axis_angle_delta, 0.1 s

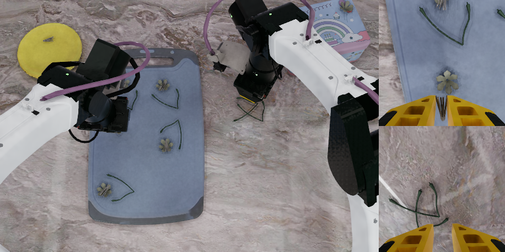R 398 -125 58, 5 2 -100, 87 -49 3, 17. L 324 167 70, 23 -2 -97, -9 -100 -1, 10. Camera -1 -10 871, 36 2 -93, 1 -100 -2

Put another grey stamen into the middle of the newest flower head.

right position: -1.6 -0.8 -0.5; rotation: -0.43 0.90 0.00 3.3; gripper: 1.6
left position: 0.1 -0.1 -0.7; rotation: 0.05 -0.13 -0.99 1.7; gripper: 0.6
